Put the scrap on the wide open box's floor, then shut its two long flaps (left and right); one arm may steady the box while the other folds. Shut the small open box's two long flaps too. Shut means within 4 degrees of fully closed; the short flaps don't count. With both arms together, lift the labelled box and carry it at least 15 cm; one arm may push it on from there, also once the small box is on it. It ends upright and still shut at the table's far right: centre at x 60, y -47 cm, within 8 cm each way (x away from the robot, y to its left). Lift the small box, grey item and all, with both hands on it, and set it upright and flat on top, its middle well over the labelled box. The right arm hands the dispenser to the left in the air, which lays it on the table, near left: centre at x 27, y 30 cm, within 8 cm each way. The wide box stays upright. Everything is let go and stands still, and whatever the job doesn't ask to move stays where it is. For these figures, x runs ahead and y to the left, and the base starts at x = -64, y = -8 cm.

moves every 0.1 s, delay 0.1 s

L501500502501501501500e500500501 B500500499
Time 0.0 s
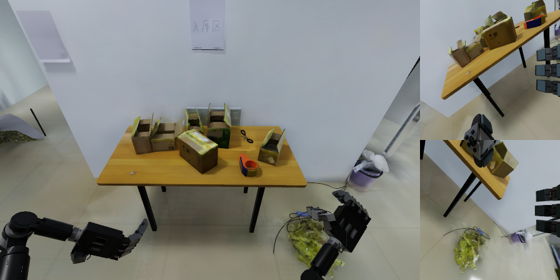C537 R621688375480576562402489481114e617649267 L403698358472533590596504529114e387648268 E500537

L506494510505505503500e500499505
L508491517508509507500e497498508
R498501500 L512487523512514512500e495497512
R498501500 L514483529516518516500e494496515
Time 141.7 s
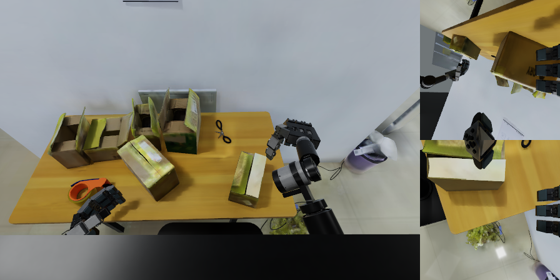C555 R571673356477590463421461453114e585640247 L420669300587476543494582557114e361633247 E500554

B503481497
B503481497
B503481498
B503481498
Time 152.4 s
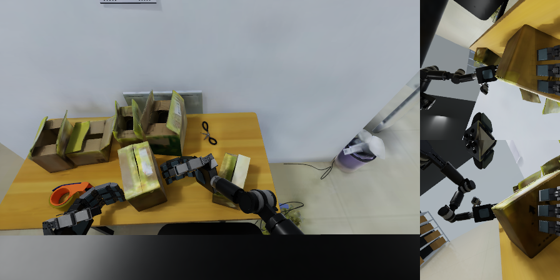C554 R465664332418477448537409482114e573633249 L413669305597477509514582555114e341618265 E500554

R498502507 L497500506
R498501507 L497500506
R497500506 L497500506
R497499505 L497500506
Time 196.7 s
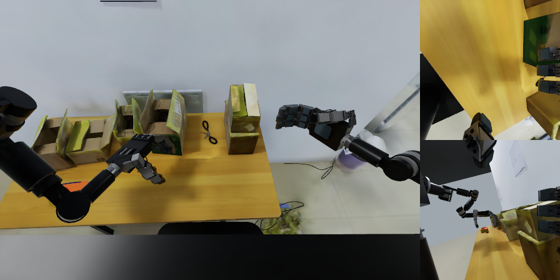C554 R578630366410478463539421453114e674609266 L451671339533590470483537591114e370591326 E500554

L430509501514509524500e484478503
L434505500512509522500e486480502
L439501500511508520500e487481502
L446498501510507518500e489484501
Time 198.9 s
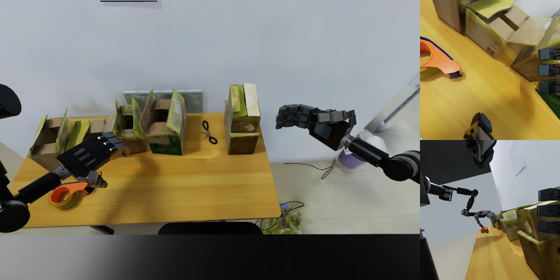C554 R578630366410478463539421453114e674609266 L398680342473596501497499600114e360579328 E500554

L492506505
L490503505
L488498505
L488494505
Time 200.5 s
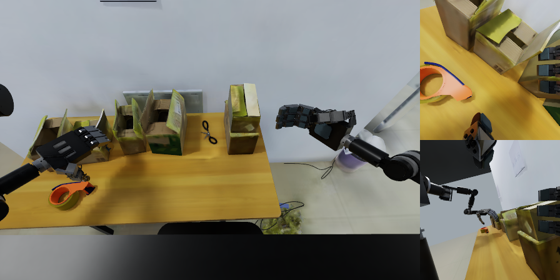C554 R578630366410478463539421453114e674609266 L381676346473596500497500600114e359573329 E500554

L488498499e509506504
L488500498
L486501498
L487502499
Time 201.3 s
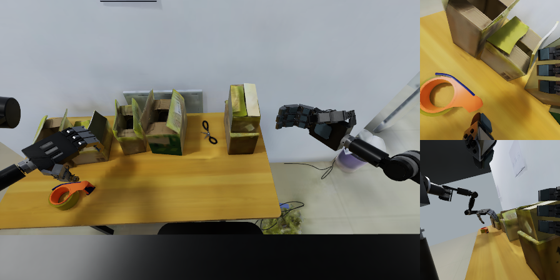C554 R578630366410478463539421453114e674609266 L371676346473596500498499600114e359578328 E500554

L488508499
L489508499
L489505502497499498500e499506498
L488504505496499496500e498503499
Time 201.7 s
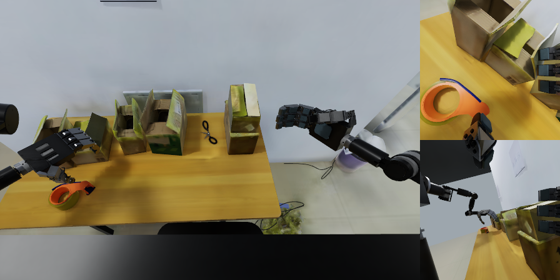C554 R578630366410478463539421453114e674609266 L366678345474597499497500600114e357580326 E500554

L490503505498499498500
L492500505496498497500
L492497508494497494500
L491497511495497494500
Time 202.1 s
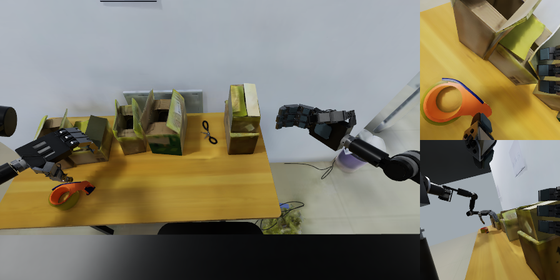C554 R578630366410478463539421453114e674609266 L363679347481598492495507600114e356580326 E500554

L491498509496498495500
L492498508496498496500
L493497507496498497500e502500502
L494498507497498497500e503502502
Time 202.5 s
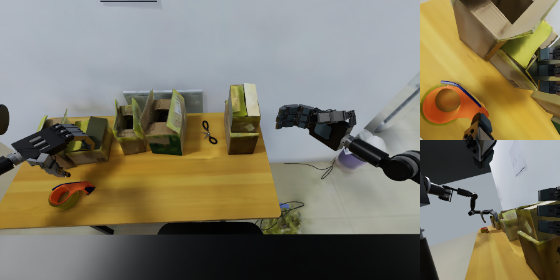C554 R578630366410478463539421453114e674609266 L359678351488598485492515599114e353578325 E500554

L496499505498499497500
L496499504498499497500
L496500505497499497500
L496501505497499498500
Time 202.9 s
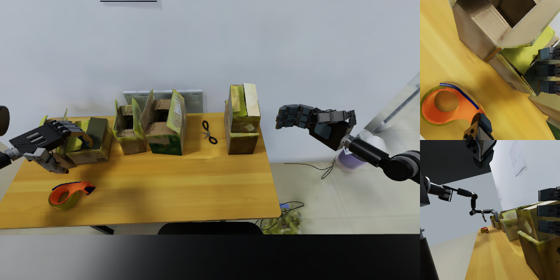C554 R578630366410478463539421453114e674609266 L357677353494598481491518598114e353578325 E500554

L496501504498498498500
L497500504498498498500
L498500502e504504502
L498502501e505507501
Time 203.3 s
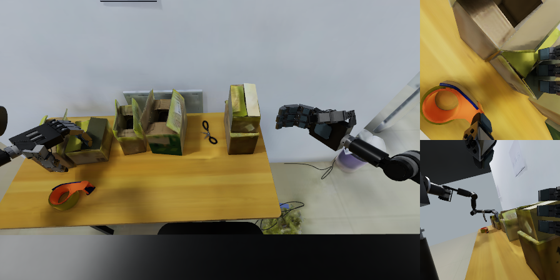C554 R578630366410478463539421453114e674609266 L356677355497597477490522597114e353578325 E500554

L499503501499500499500
L499503502
L499503502
L499503501499500499500
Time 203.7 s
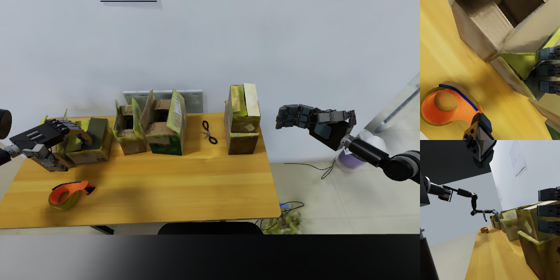C554 R578630366410478463539421453114e674609266 L356678355498597477490523597114e354580325 E500554

L499502501
L499503500
L499503500
L500503500
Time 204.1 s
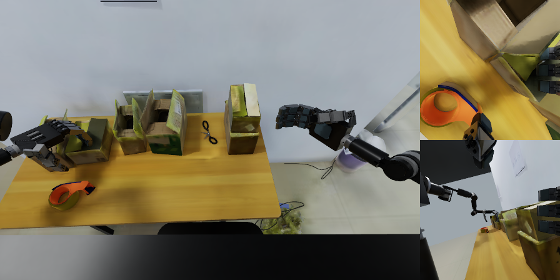C554 R578630366410478463539421453114e674609266 L355679356499597476490524597114e354581324 E500554

L500503500
L500503500
L499503500
L499503499
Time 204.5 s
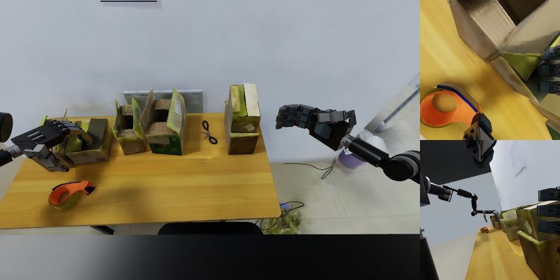C554 R578630366410478463539421453114e674609266 L356679356499597476490524597114e353582324 E500554

L500503499
L500504500
L499503500
hold
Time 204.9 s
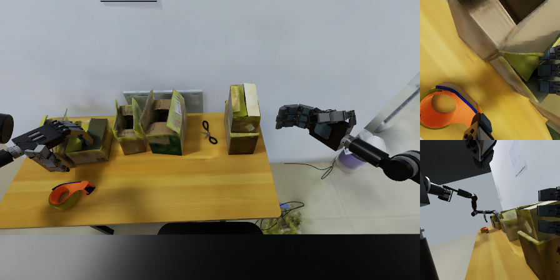C554 R578630366410478463539421453114e674609266 L356680356499597476491523597114e353583324 E500554

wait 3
L500502500
L500503500
L499504500
L499503499
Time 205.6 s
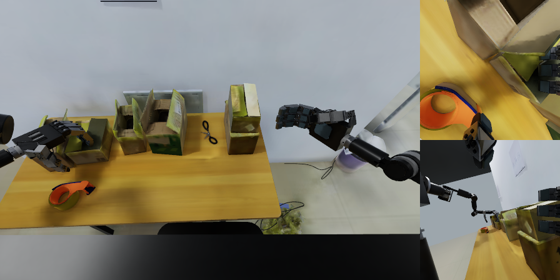C554 R578630366410478463539421453114e674609266 L356680356499597477491523597114e353583323 E500554

L499503499
L499504500
L499504500
L499504499
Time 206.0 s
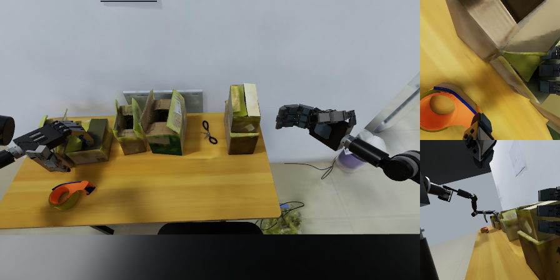C554 R579630366410478463539421453114e674609266 L356681356499597477491523597114e353584323 E500554

L499502499
hold
hold
hold
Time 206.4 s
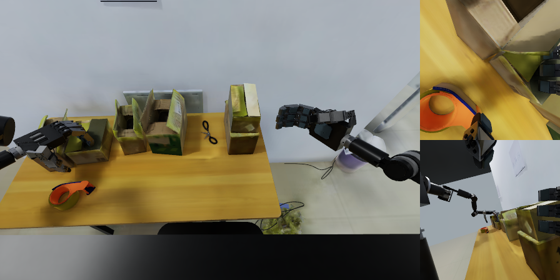C554 R578630366410478463539421453114e674609266 L356681356500597477491523597114e353584323 E500554

hold
hold
L499502500
L499502500
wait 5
L499495499
L500489499
L501487500
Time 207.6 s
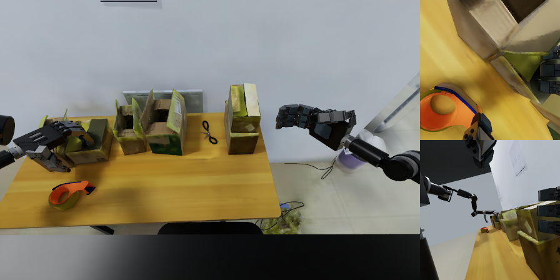C554 R579630366410478463539421453114e674609266 L355681356499597476490523597114e354583323 E500554

L501491501
L502491499
L503488496
L504487496
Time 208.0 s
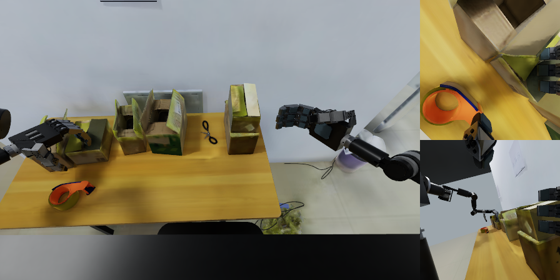C554 R579630366410478463539421453114e674609266 L355676355498597476489524596114e354579325 E500554

L505490494
L507493492e509500506
L508494490e512503506
L506496493
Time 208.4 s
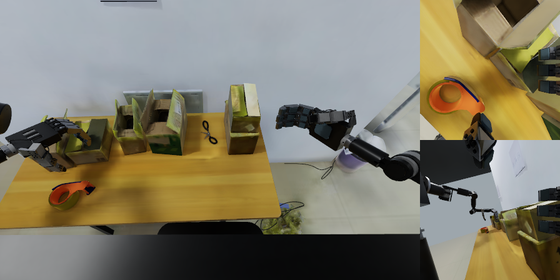C554 R579630366410478463539421453114e674609266 L358672352499597476490524597114e356576327 E500554

L506498492
L507499490
L508498489
L508498489e511508504
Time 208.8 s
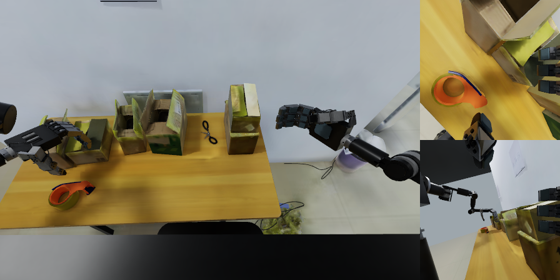C554 R579630366410478463539421453114e674609266 L361672348498597476490524597114e358577328 E500554

L506499493e512510504
L505500493
L506499492
L506498492
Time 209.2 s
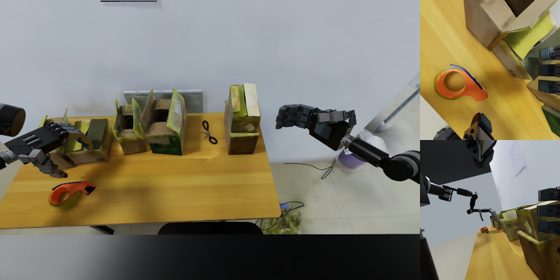C554 R579630366410478463539421453114e674609266 L364670345499597476490524597114e361579329 E500554

L506499493
L506499493e508508502
L505499494e509509502
L503500495
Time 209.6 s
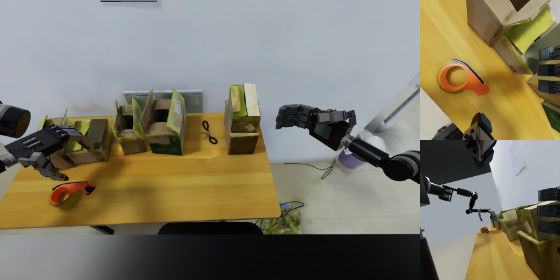C554 R579630366410478463539421453114e674609266 L366670342499597476490524597114e363580330 E500554

L503500496
L503499496
L503499496
L503500496
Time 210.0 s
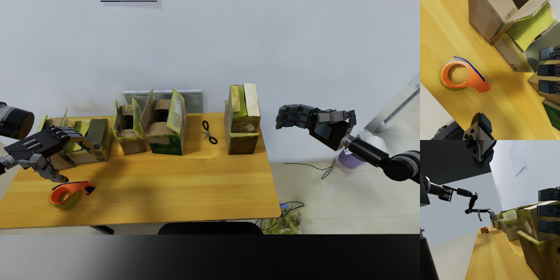C554 R579630366410478463539421453114e674609266 L367669340499597476490524597114e365581330 E500554

L503500496
L502500497
L502500497
L502500498
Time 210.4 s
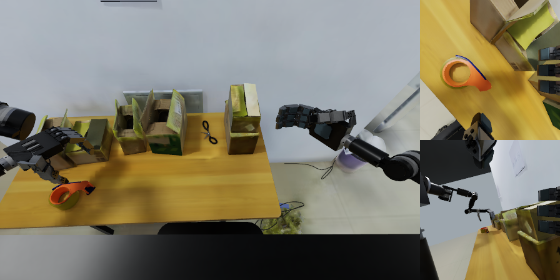C554 R579630366410478463539421453114e674609266 L368669339498597476490523597114e365581330 E500554

L502500498
L501500498
L501500498
L502500498
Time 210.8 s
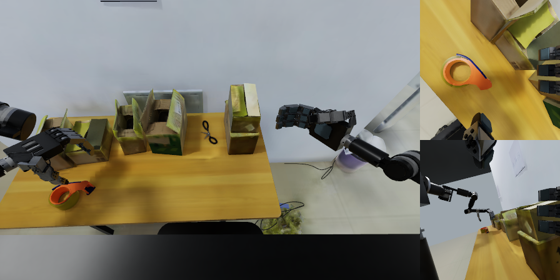C554 R579630366410478463539421453114e674609266 L368669338498597476490523597114e365582330 E500554

L502500498
L502500498
L501500498
L501500498
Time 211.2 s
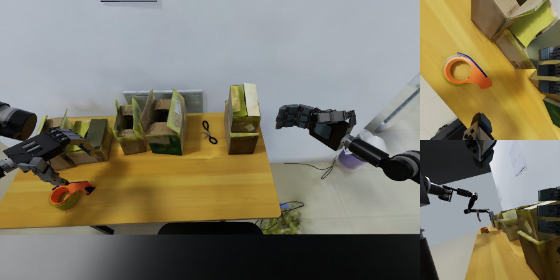C554 R579630366410478463539421453114e674609266 L369669337498597476490523597114e366582330 E500554

L502500498
L502500498
L501500499
hold
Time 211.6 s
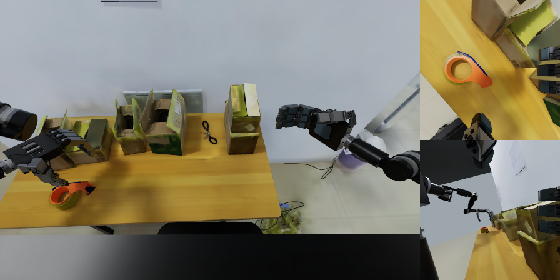C554 R579630366410478463539421453114e674609266 L369669336498597476490523597114e366582330 E500554

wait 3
L499501505499499498500
L499502511498499496500
L497503514497499496500
L498502511498499497500
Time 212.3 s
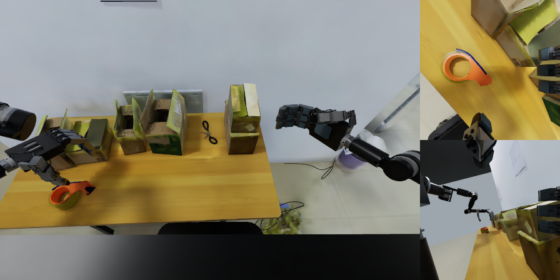C554 R579630366410478463539421453114e674609266 L370669338503596473490527596114e365582330 E500554

L497502511498499497500
L497502513497498496500
L497502515498498496500e501502500
L498502511498499497500e503504500
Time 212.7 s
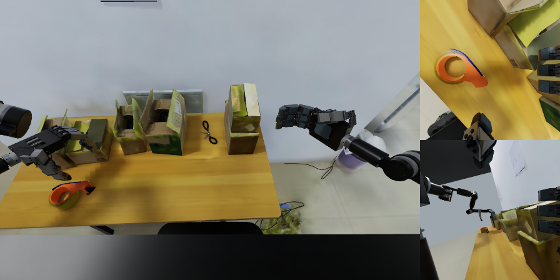C554 R579630366410478463539421453114e674609266 L369670343510595470490531594114e364580330 E500554

L498503509498500498500
L498504510498499497500
L498504510498499497500
L498504509
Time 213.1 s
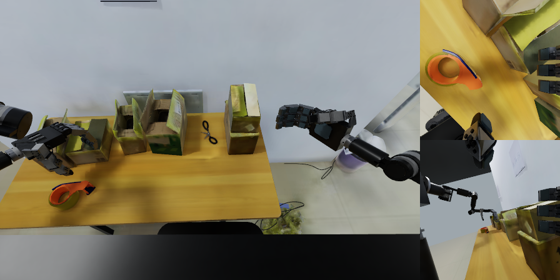C554 R579630366410478463539421453114e674609266 L368671347514593467490535593114e364581330 E500554

L498506507499500499500
L499507504
L499507503
L499506503
